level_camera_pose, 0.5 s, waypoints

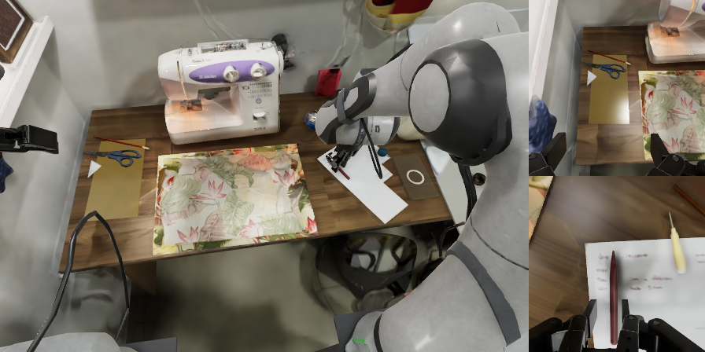R 265 793 562, 0 100 -3, 83 2 56, 30. L -392 425 323, -4 88 48, 99 -1 11, 88. Camera 817, 3 84 55, 100 -3 0
R566698390500600497583502556030 L402606331496588548599499511088

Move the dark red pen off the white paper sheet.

R566701392500600501583499556030
